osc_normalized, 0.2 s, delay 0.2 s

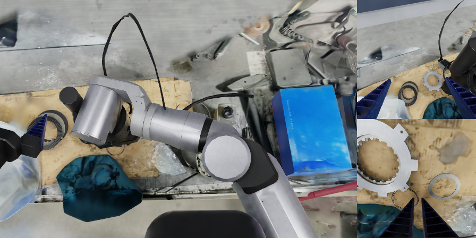R 335 148 19, 3 1 -100, 17 -98 0, 16. L 347 310 291, 80 -24 -56, -28 -96 1, 103. Camera 145 6 944, 27 -1 -96, -2 -100 0

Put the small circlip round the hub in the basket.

[0.001, 0.000, 0.001, 0.000, 0.000, 0.000, 1.00, 0.000, 0.000, 0.000, 0.000, 0.000, 0.000, -1.00]
